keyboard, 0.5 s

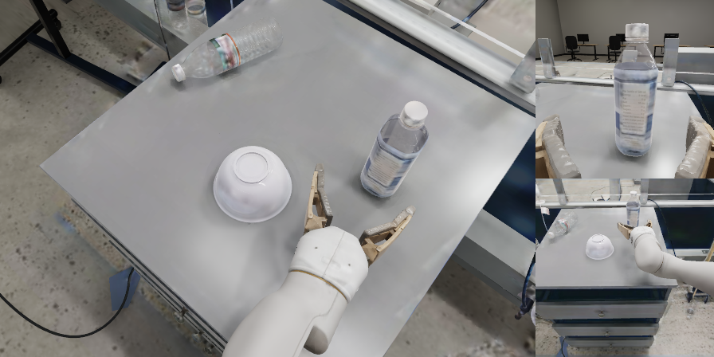R 141 555 273, 47 5 88, 88 0 -47, 121. Camera 656, 1 89 46, 100 -1 0

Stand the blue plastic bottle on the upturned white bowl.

> d5 s1 x1
